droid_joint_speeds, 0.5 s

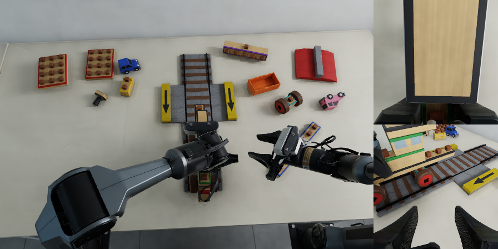R joints -11 92 -18 -85 -54 27, 254 -171 91, 44 74 -50, 86 -52 -1, 55. L joints -61 109 -77 9 58 -66, 213 -16 87, 20 1 -98, 0 -100 -1, 31. Camera -25 34 827, 43 -1 -90, -3 -100 0

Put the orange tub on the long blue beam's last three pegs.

[0.00, 0.00, 0.00, 0.00, 0.00, 0.00, 0.45, 0.00, 0.01, 0.02, 0.00, -0.03, 0.00, 1.00]
